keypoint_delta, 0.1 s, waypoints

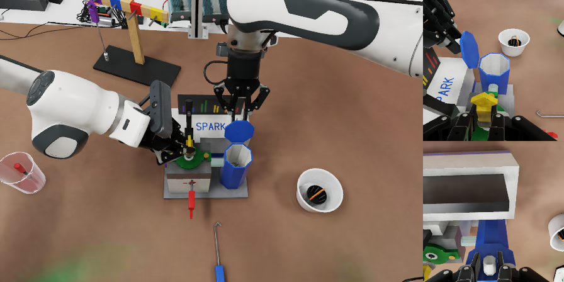R 111 632 421, 2 85 -52, 100 0 4, 27. L -13 639 346, 76 64 8, 10 0 -99, 21. Camera 848, 6 87 49, 100 -7 0

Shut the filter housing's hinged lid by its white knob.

R500501501529500502474500500 L500500499498500522502500481
